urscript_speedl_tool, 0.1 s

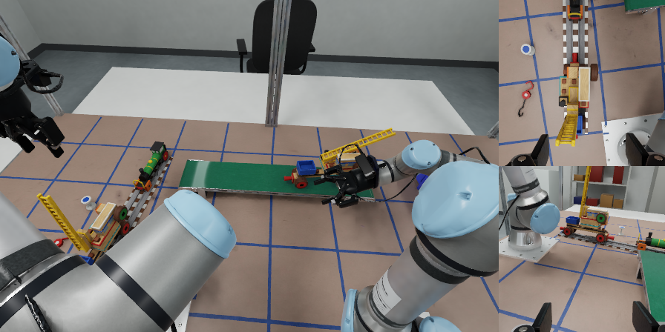R 235 675 500, -94 31 -16, -19 -8 98, 72. L -462 419 421, 0 100 2, 98 1 -20, 72. Camera 897, 1 74 67, 100 -1 0

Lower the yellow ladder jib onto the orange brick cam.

speedl(in_tool([0.000, 0.000, 0.000, 0.00, 0.00, 0.00]), a=5) # right
rq_move(45) # right
speedl(in_tool([-0.105, -0.026, 0.100, -0.20, 0.34, 0.04]), a=5) # left
rq_move(45) # left
